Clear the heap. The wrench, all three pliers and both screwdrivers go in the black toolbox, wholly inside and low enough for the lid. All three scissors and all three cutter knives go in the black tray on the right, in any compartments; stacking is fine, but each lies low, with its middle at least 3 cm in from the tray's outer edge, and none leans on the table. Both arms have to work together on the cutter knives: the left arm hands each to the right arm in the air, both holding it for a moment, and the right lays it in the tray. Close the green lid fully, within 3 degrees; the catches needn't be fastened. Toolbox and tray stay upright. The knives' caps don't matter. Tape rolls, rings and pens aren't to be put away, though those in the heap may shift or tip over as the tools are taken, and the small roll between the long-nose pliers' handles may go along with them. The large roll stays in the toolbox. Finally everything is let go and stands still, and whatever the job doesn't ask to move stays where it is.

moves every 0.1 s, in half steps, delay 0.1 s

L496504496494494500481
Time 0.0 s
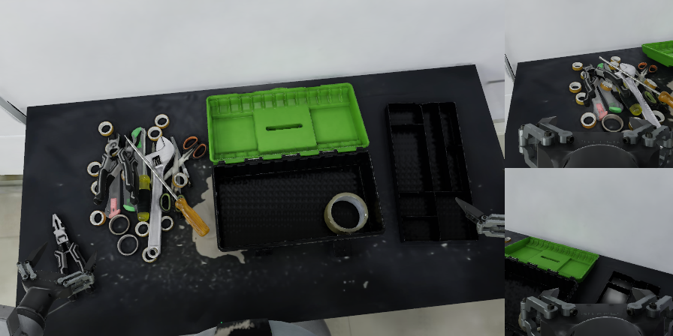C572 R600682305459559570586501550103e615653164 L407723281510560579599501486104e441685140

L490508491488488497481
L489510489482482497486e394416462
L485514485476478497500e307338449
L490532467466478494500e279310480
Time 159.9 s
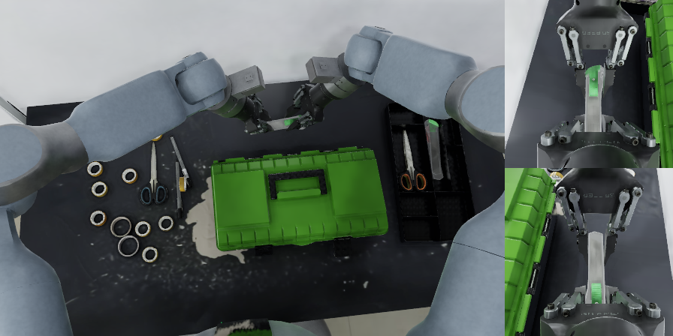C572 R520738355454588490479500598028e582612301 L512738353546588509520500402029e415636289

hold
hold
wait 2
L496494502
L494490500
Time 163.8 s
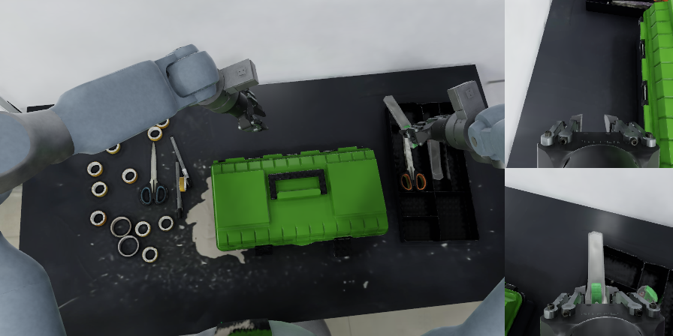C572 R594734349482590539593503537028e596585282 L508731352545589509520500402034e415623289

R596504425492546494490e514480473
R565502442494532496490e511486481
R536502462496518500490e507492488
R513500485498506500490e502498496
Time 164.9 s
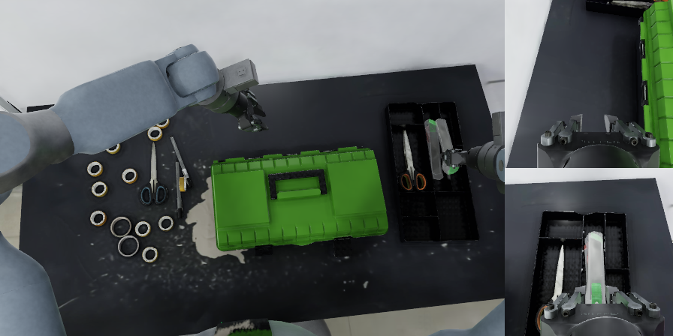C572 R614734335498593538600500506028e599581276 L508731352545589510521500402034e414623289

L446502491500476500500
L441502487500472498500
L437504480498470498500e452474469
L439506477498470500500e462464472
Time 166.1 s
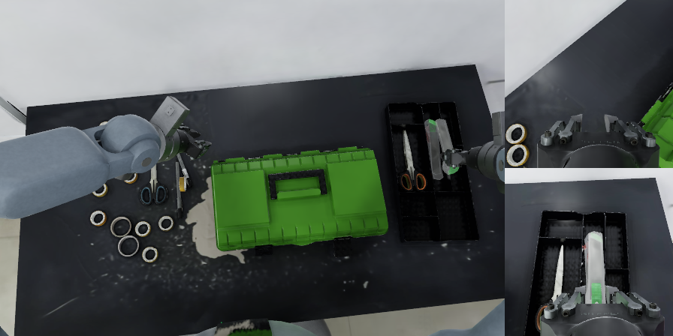C572 R614734335498593538600500506028e599581276 L471734342529588537579500438034e387617269

L457508446498468500500e477490473
L457504448500468502500
L461506446500468500500
L465510440498470498500
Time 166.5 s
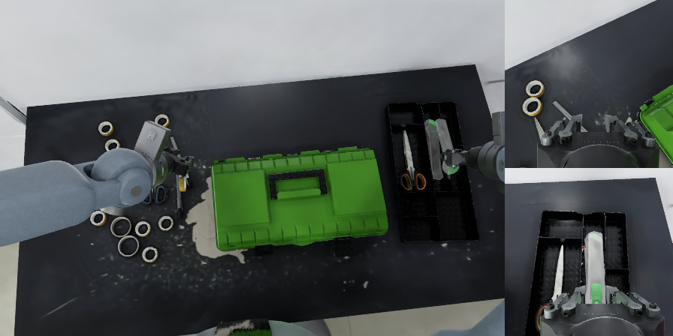C572 R614734335498593538600500506028e599581276 L460735332518588543592501461034e381617262

L463510440498470498500
L461508442498470498500
L463510442498470500500
L467508448498472500500
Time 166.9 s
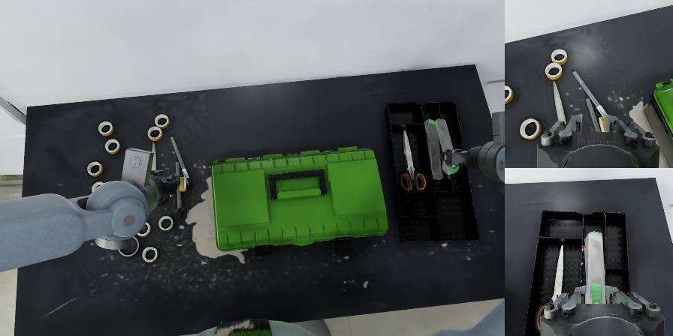C572 R614734335498593538600500506028e599581276 L451736321508588546599500484034e376620256

L482506465498484498500
L482504471500486498500
L477504473500484500500
L484506471498488500500
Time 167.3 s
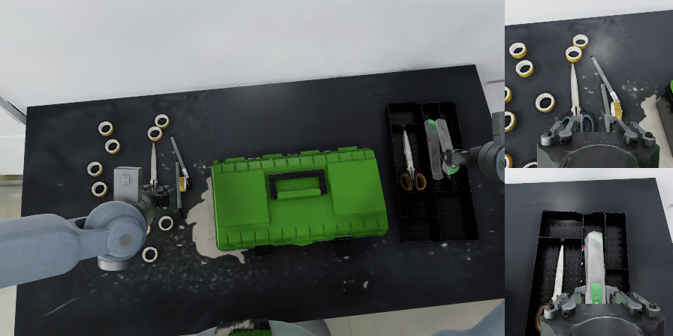C572 R614734335498593538600500506028e599581276 L446737314501588547600500498034e373623252

L487504479500490500500
L489504483500492500500
L491504485500494500500
L491502489500494500500
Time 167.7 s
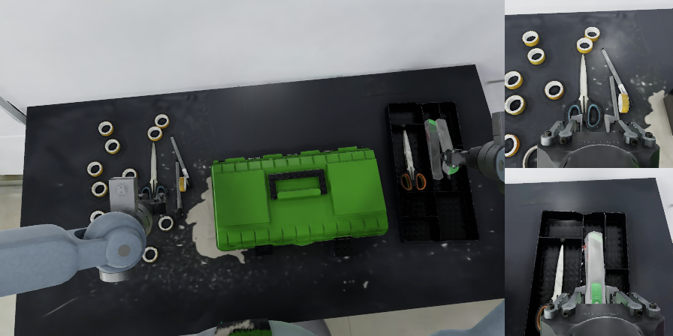C572 R614734335498593538600500506028e599581276 L443738310498588547600500505034e372624251

L493502490500494500500
L493502490
L493502490500496500500
L490502491500494500500
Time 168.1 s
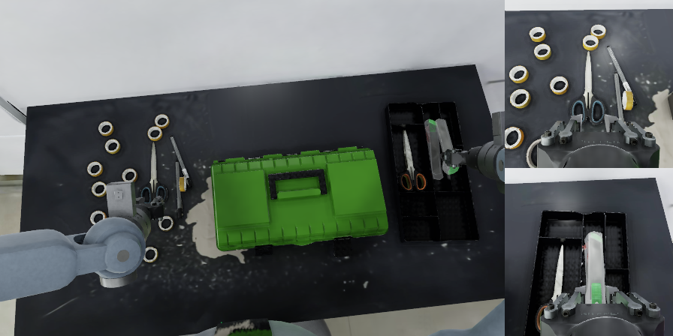C572 R614734335498593538600500506028e599581276 L442738308496588547600500509034e371624250

L494502494
L496502496
hold
hold
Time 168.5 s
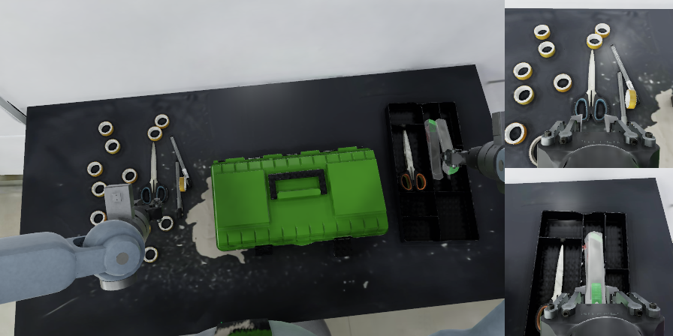C572 R614734335498593538600500506028e599581276 L441739307495588547599500511034e371625249

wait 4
L500510506
L497522510
L495524514500502500500
R498506500 L495524516
R498514500 L495524516
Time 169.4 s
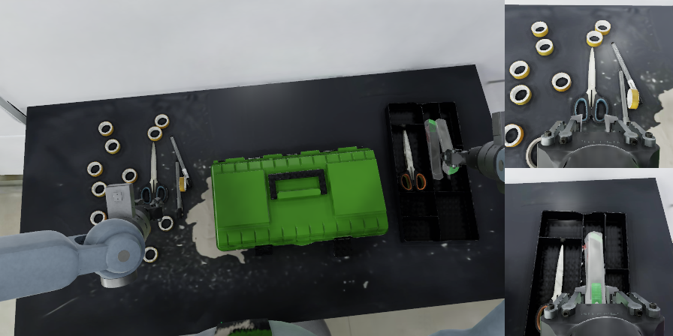C572 R614735335498593538600500506028e599582277 L441742309496588546600499510034e372626250

R498518500500502500490 L495526516
R500518500 L495524516500502500500
R498522502 L495522518
R500526502 L493522516
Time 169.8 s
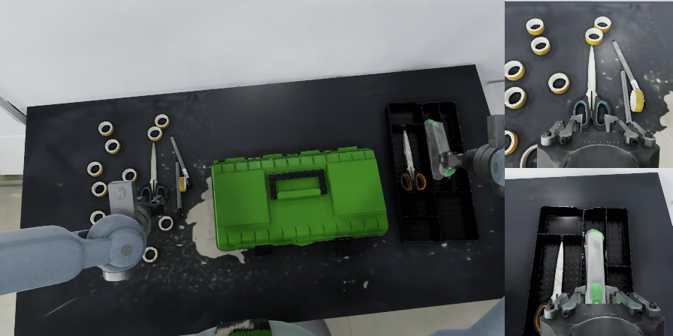C572 R613738335498593537600500505028e600584278 L440747311497589546600499509034e373628253

R500526502 L495522514
R502524502 L497520514
R500524502 L499518512
R500514500502502500514 L500510508500500500467
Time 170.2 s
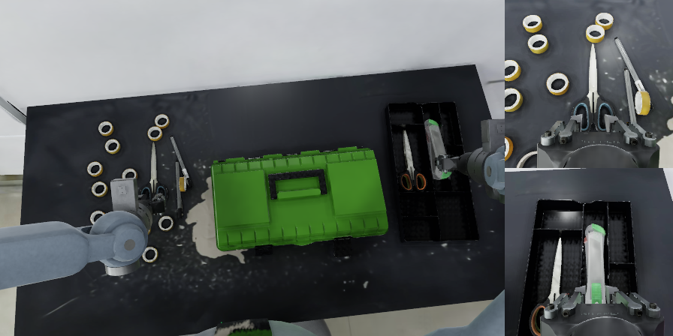C572 R613744335498593537600500505028e601588280 L440752313497589546600499509034e374630255

R500504500500502500507 L500502506500500500467
R500500500500500500505 L500500504500500500479
L500500504500500500484
L500500504500500500484
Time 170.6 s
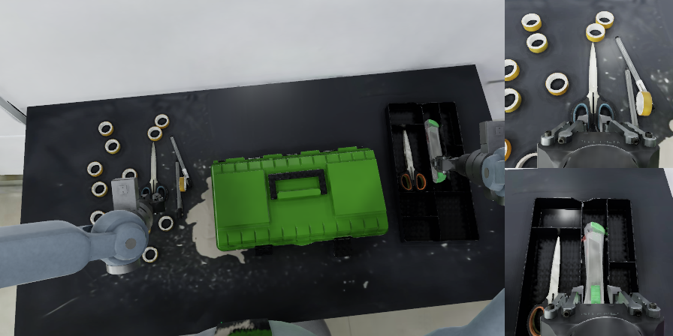C572 R614745335499593538600500504035e601589281 L440752314497589546600499509017e374630255

L500500504500500500484
R498488500 L500488504
R498476500 L500476502
R496470500 L502466502
R496476500 L504466502
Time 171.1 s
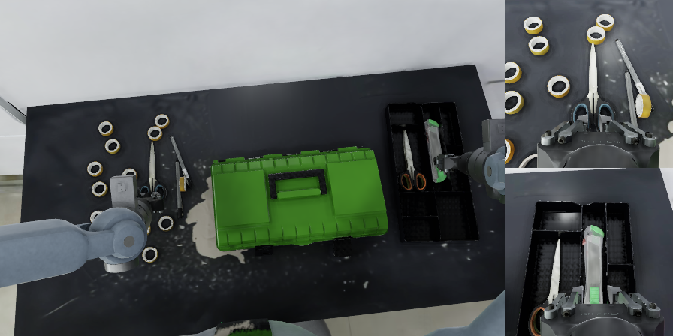C572 R614742335499592538600500505035e601588280 L439750314496589546600500509017e374629254

R498482498 L502468502
R498484498 L502468502
R498484498 L502466502
R496484498 L502466502
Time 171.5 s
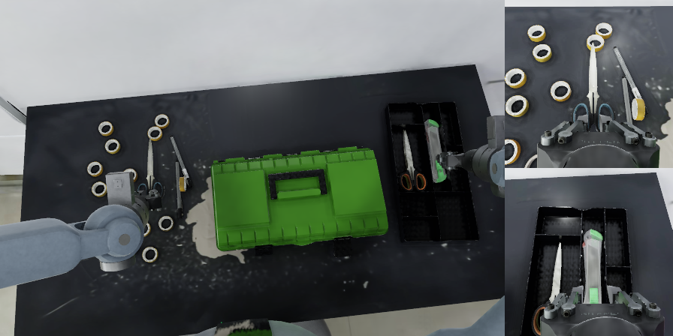C572 R614738335499592538600500505035e600584278 L440744314496589545600500509017e373626252

R496488498 L502476502
R496496498 L502486500
L502488500
L502488500
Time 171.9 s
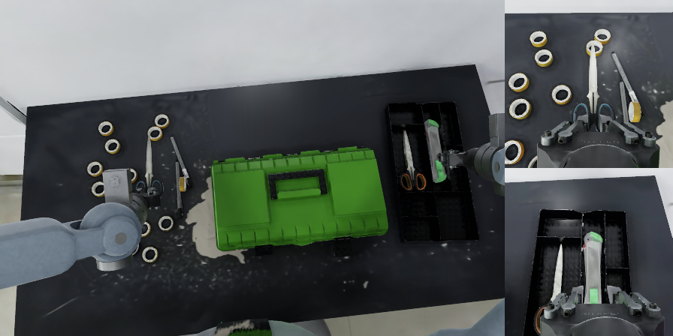C572 R614736336499592538600500505035e599583277 L440740314497589546600499509017e372624250

L502486502
L500488502
L500488502
L500488500
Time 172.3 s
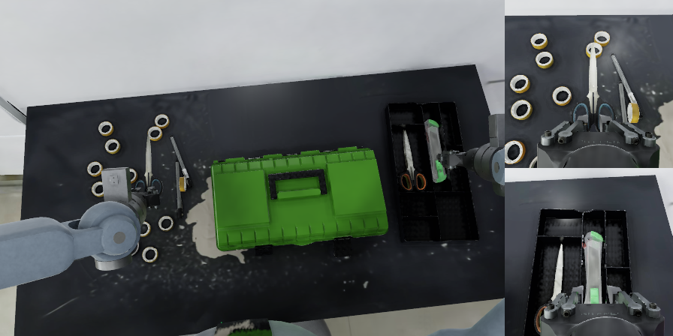C572 R614737335499592538600500505035e599583277 L440738314497589546600499509017e371623250

L502486500
L502488502
L500492502
L500494500
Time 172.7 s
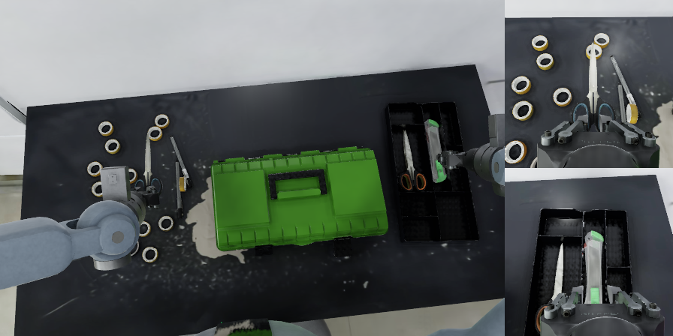C572 R613737335498593538600500505035e599583277 L440737314497589546600499509017e371623249

L500496500
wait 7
L504498506502502500490e504500506
L515498525506506500490e507500512
L530498546508514498490e513500523
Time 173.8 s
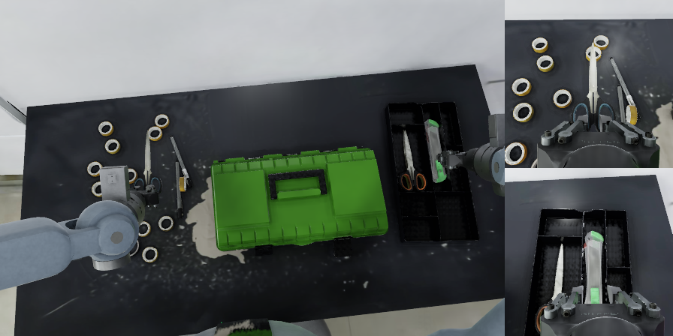C572 R613737335498593538600500505035e599583277 L441736315497588547600499507017e371622249

L540496566512520495490e516498529
L551492583514526495490e520498535
L561492592516532497490e528500544
L575488596518536495490e533500548
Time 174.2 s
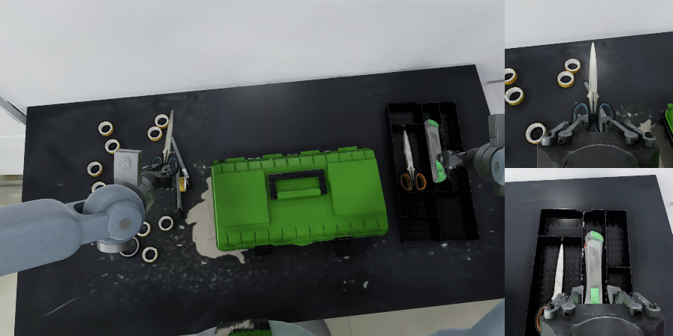C572 R613737335498593538600500505035e599583277 L451734329510583555599496489017e375622256

L585490591516540495490e539500552
L593490587514546499490e543502554
L598492578512548501490e549502557
L599496566510548501490e553504557
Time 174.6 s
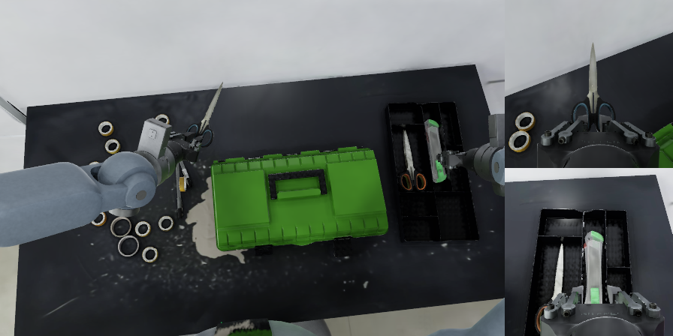C572 R613737335498593538600500505035e599583277 L472731347531576557590496456017e383622266

L595502551508550504490e555504555
L588506539504550506490e559506551
L583510529502548508490e561506549
L569514522499544512490e562508545
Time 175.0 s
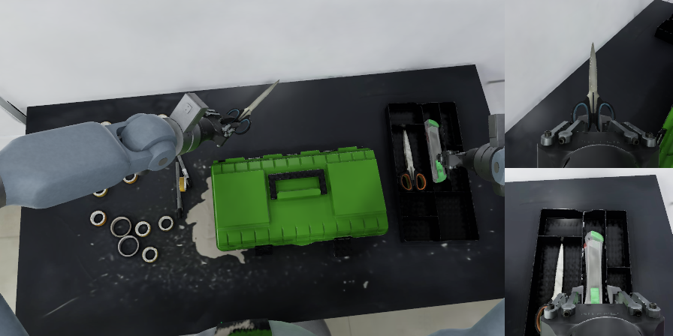C572 R613737335498593538600500505035e599583277 L494731354549575543566500425017e395623277

L561516511495540514490e562508541
L550516509495536514490e560508537
L540516506495532514490e558508531
L530516504493528514490e555510527
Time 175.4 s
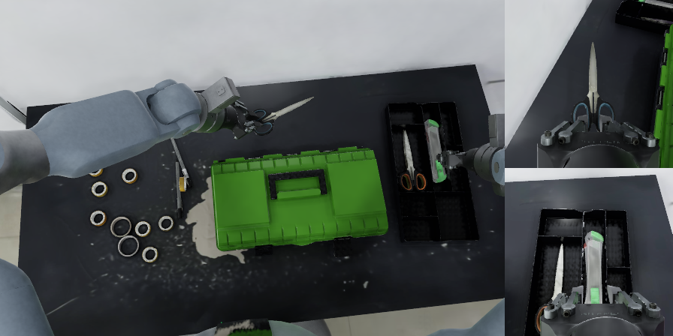C572 R613737335498593538600500505035e599583277 L507735354552582525539503408017e408624286

L524512501493524512490e549508523
L516510501493518512490e541508518
L510508501493512510490e535506514
L510504503496508506490e526504509
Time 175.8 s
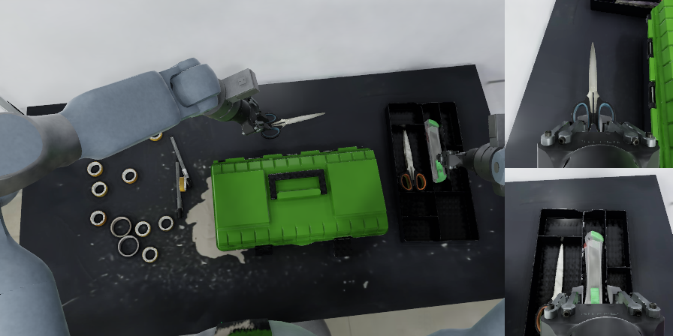C572 R613737335498593538600500505035e599583277 L511737353548587511523500403017e417625290

L504504502498504504490e516504505
L502504502e506504502
hold
hold
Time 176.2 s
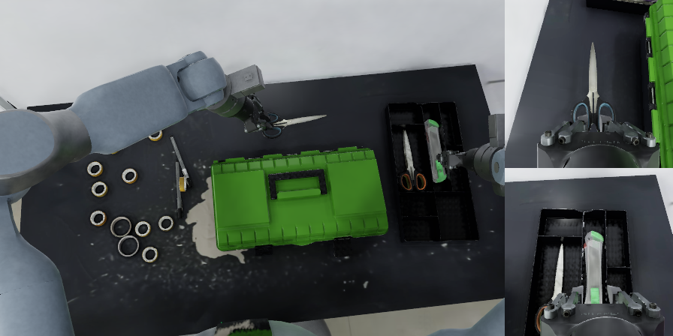C572 R613737335498593538600500505035e599583277 L512737353546588509520500402017e420626291

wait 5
R491498510502496500500e498500502
R470492536504482502500e491502510
R436484569508464502500e483506519
R407478595514450503500e474510527
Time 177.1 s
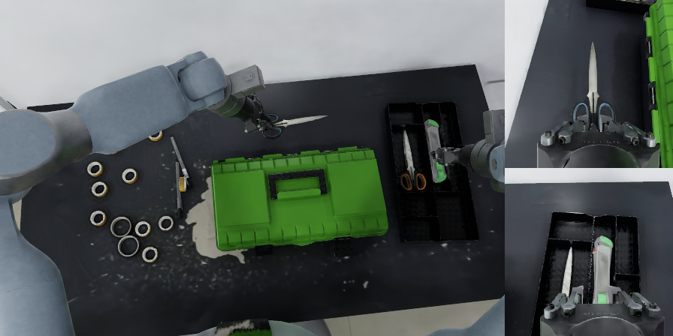C572 R608736339493592539599501514035e598583279 L512738353546588509520499402017e420626291

R372476603516436505500e468516534
R346476596514426505500e464520540
R327476581512418505500e460524542
R321482556510414505500e456528544
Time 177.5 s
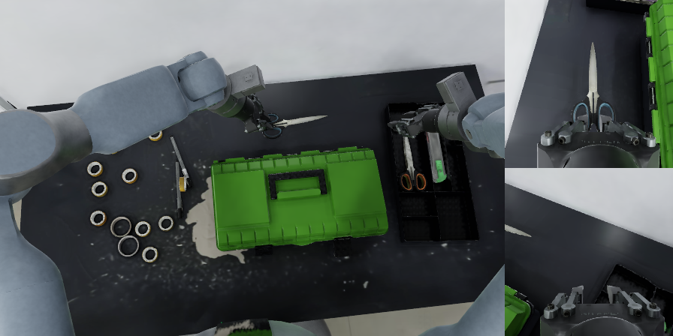C572 R579731357470588537579501561035e591586286 L512738353546588509520499402017e420626291

R326488532508416502500e454532543
R339494509504418500500e454536541
R358498494502422500500e456538538
R383502487502428498500e460538534
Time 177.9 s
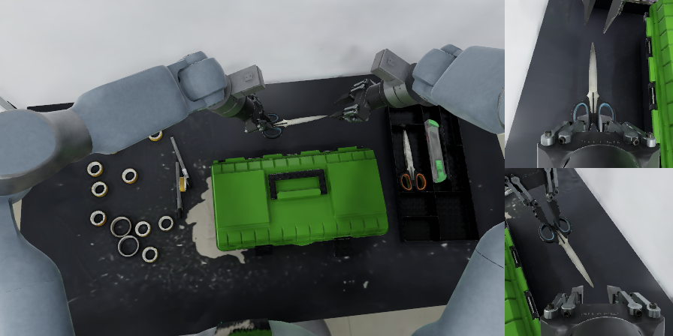C572 R540729360451586510521500598035e581593295 L512738353546588509520499402017e420626291

R409506485502438496500e464534528
R433506486500452496500e471530522
R457506490500466496500e479524515
R476502497502480498500e487514509
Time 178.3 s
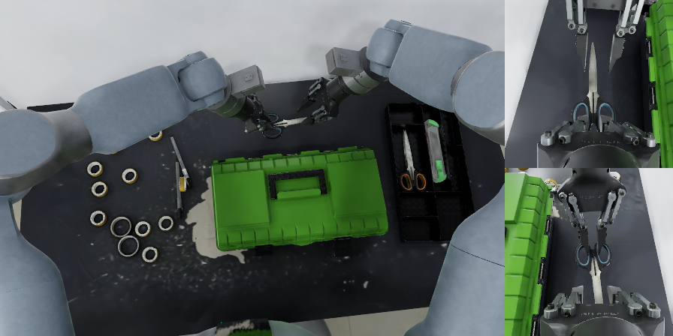C572 R526730355453588493486501599035e575599299 L512738353546588509520499402017e420626291

R490500501502492500500e496506504
hold
hold
hold
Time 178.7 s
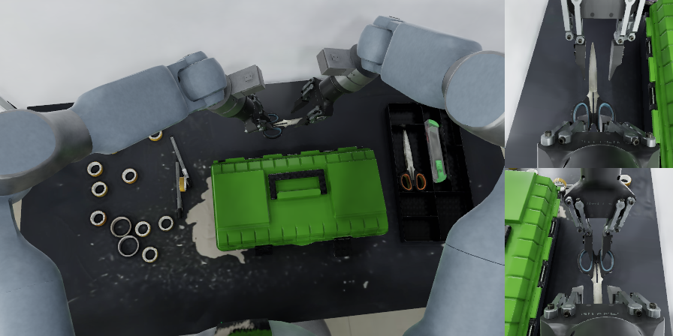C572 R524730355454588491480500598035e573600300 L512738353546588509520499402017e420626291

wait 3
R494512502
R488522503
R486524501
R490514503
R490514503
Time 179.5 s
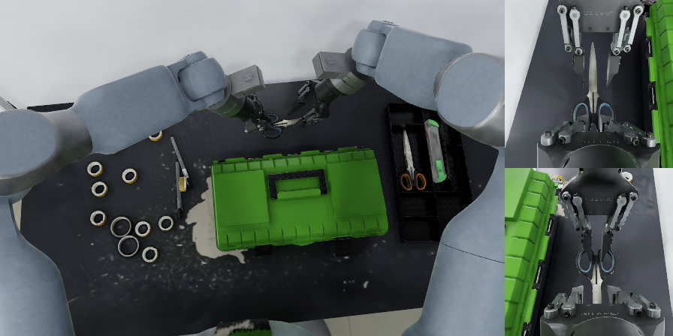C572 R522734355454588490479500598035e572603301 L512738353546588509520499402017e420626291

R488516501
R488518499
R490514499
R494508502500500500465
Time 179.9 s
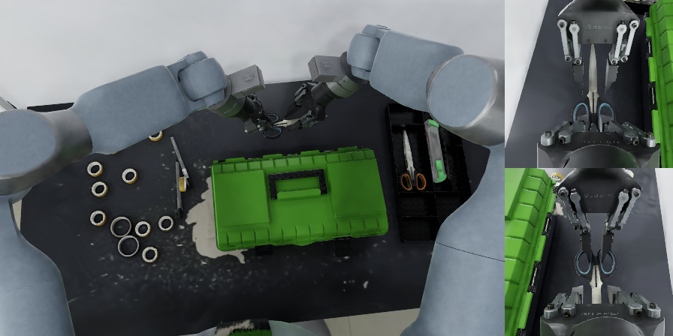C572 R520737355454588490479500598035e571605302 L512738353546588509520499402017e420626291

R498502502500500500465e508508500
R498500502500500500478e508504498
R498500500500500500488
R500500500500500500488
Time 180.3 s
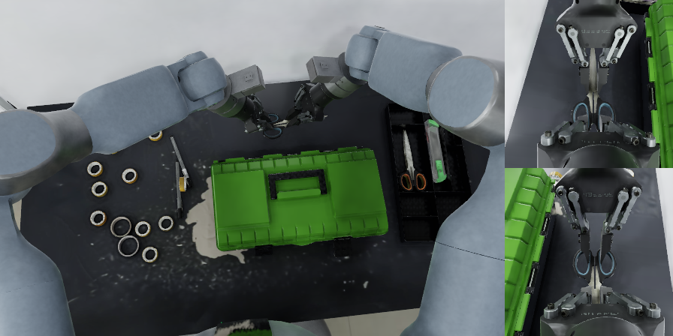C572 R520738355454588490479500598013e571606303 L512738353546588509520499402017e420626291

R500500500500500500488
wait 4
L500500500500500500514
L500500500500500500511
L500500498500500500509
hold
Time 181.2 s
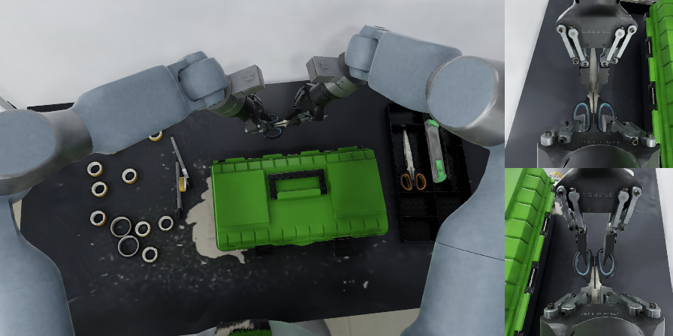C572 R520738356454588490479500598013e571606303 L512738353546588509520499402026e420626291

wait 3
L496494500
L494490500
L494486500
L494488498
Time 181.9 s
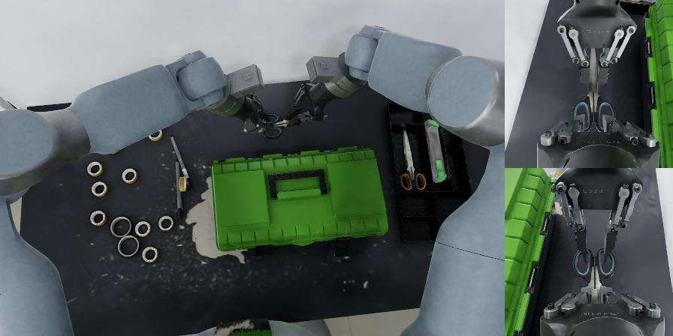C572 R520738356454588490479500598013e571606303 L511737353546588509520500402027e420625291

L496488498
L496490498
L496490498
L496490500
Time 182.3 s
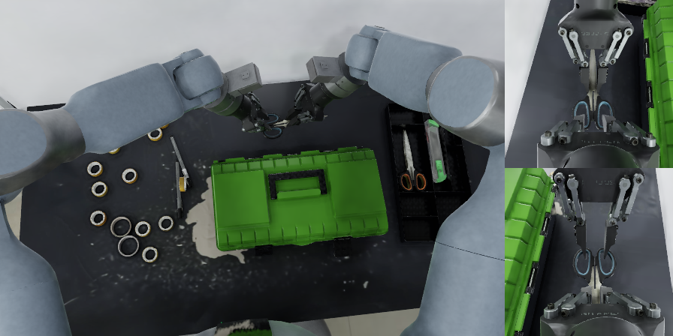C572 R520738356454588490479500598013e572606303 L510735353546588509520500402027e418624290

L496490500
Re512504499 L496490498
Re512504499 L496490498
L496490500e502484498
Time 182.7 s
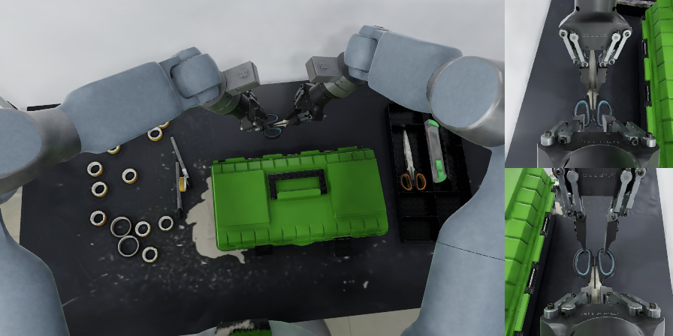C572 R519738356454588490479500598013e572606303 L510733353546588509520500402027e418623290

L496490500e502482498
L496492498
L498492496
L498496498
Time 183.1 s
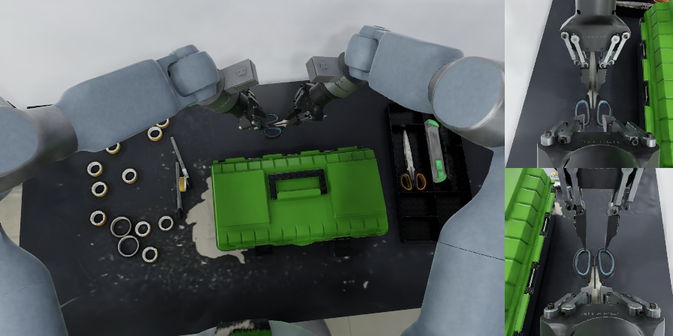C572 R519738356454588490479500598013e573607302 L509731353546588509520499402027e418620290

hold
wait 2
R502498504500504502490e504498498
R509490513502516504490e512488493
R523482527506532508490e525476485
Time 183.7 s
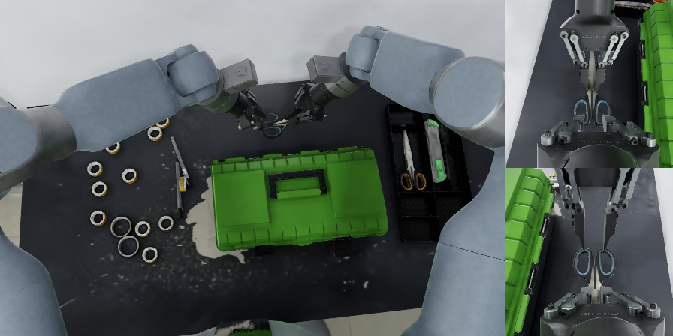C572 R520737356452588492482499598013e574606302 L509731353546588509520499402027e417620290

R540472538507546510490e537466478
R564468546505560510490e546460470
R588468545505570512490e552456463
R616472539505578510490e556454457
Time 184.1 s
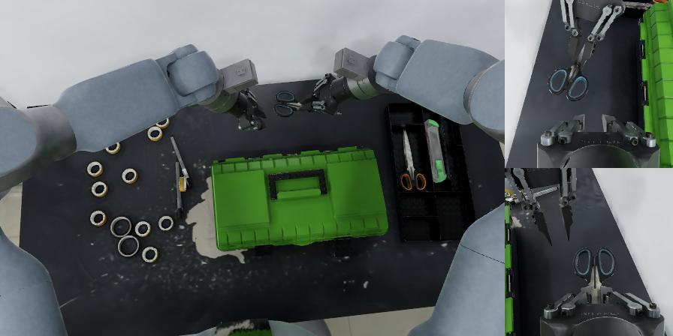C572 R532731368447582521528494596013e583599296 L509731353546588509520499402027e417620290

R643482520502584506490e559456449
R656490497498586504490e559460445
R666502467494588504490e559464443
R660514435488582501490e555470445
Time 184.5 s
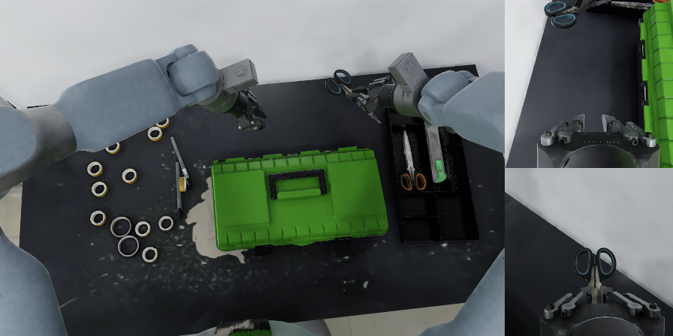C572 R562728371465581547576495565013e594592287 L509731353546588509520499402027e417620290

R643526408484574499490e549478447
R618528398484566499490e543484452
R588528397482554501490e534488460
R559522415486538501490e526492469
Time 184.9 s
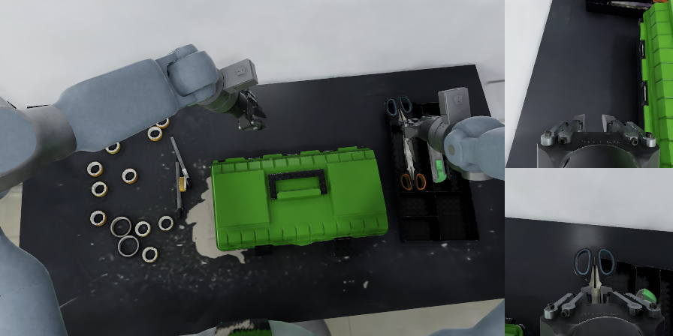C572 R591734353492586550599499517013e604587277 L509731353546588509520499402027e417620290

R531512450492522500490e515496481
R509504478496508500490e506498492
hold
hold
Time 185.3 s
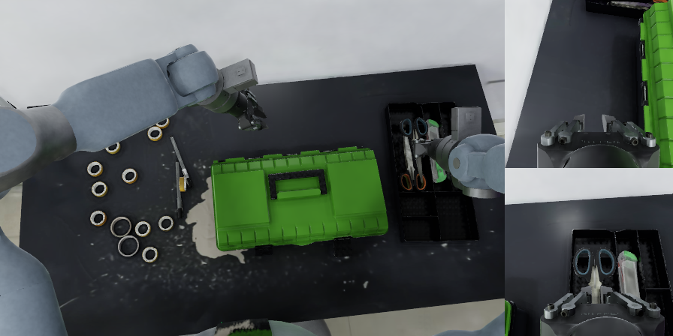C572 R597736344499589546600500503013e607587273 L509731353546588509520499402027e417620290

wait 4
R500510496500502500490
R501520490500506500490
R499524488500506500490
R498524492
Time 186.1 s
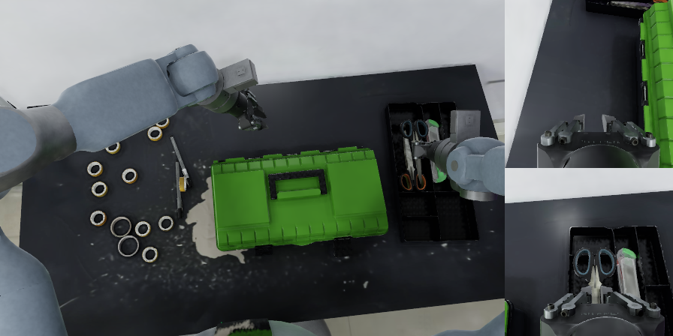C572 R597738343500589546600500501013e607588274 L509731353546588509520499402027e417620290

R500528496
R502530498500502500490
R504516502
R504514504
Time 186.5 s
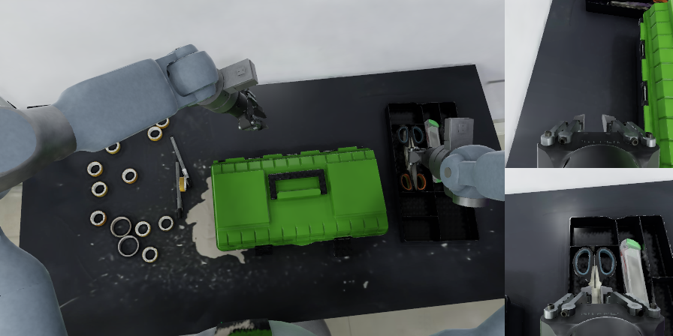C572 R597743341500589545600500500013e608592276 L509731353546588509520499402027e417620290

R504520504
R504516502
R504506502500502500514
R504502504500502500510
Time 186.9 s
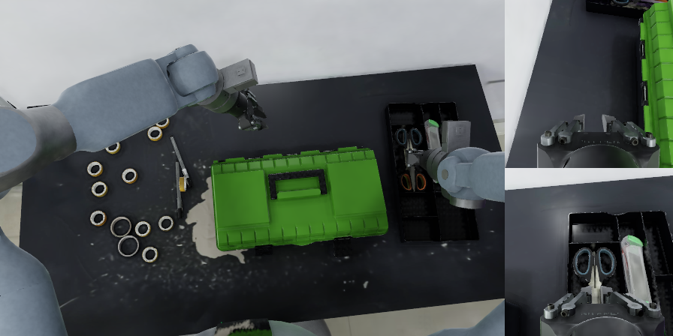C572 R597746341500589545600500500013e608594278 L509731353546588509520499402027e417620290

R504502502500500498507
hold
hold
hold
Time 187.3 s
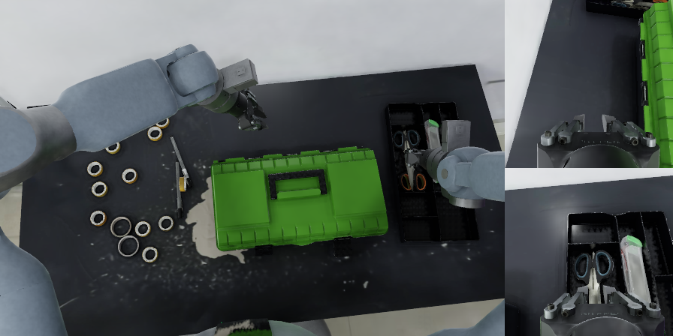C572 R597746341500589545600500499022e608594278 L509731353546588509520499402027e417620290

R502488502
R500476502
R498468502
R500476500
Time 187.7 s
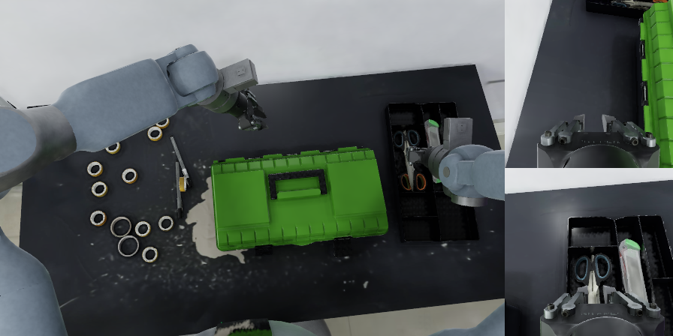C572 R597743342501589546600500500022e608592277 L509731353546588509520499402027e417620290

R500476500500502502524
R500474498500502502524
R498470500502500500516
R498480498500500500505
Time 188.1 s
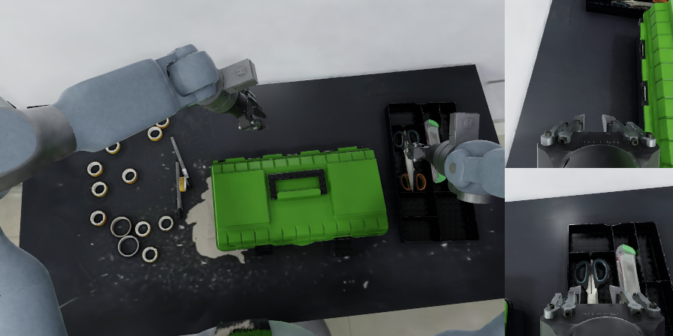C572 R597738342501589546600500499043e608588274 L509731353546588509520499402027e417620290

R496492498
hold
hold
hold
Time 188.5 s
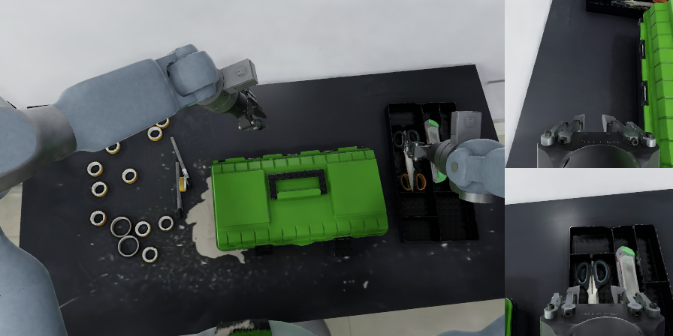C572 R597736342501589546600500499046e607587273 L509731353546588509520499402027e417620290

hold
hold
hold
hold
